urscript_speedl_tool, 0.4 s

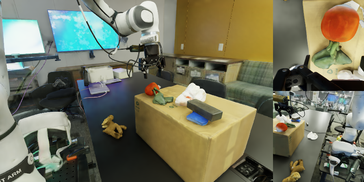R 82 181 686, 6 99 -13, 88 0 47, 89. Camera 560, -1 35 94, 100 4 0

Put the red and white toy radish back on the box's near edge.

halt
